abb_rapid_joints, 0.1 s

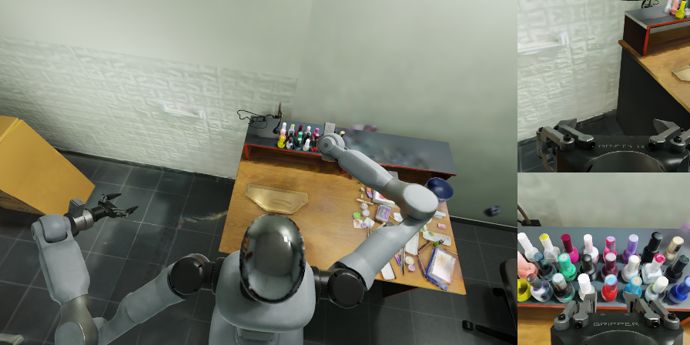R joints -142 -48 102 90 140 -27 53, 686 -219 272, 63 -3 -78, -5 -100 -1, 37. L joints 136 -39 -113 -91 -40 23 76, 302 586 280, 70 -40 -59, -49 -87 1, 102. Camera -145 31 1321, 52 2 -85, 8 -100 2
T_ROB_R: MoveAbsJ [-141.9,-47.8,102.2,89.8,139.8,-27.3,53.4], vmax, fine, tool0;
T_ROB_R: g_MoveTo 37.4;
T_ROB_L: MoveAbsJ [136.3,-39.4,-113.3,-91.3,-39.8,23.4,76.1], vmax, fine, tool0;
T_ROB_L: g_MoveTo 101.8;

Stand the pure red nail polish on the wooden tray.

T_ROB_R: MoveAbsJ [-141.0,-47.9,101.0,89.8,139.9,-27.0,52.8], vmax, fine, tool0;
T_ROB_R: g_MoveTo 36.7;
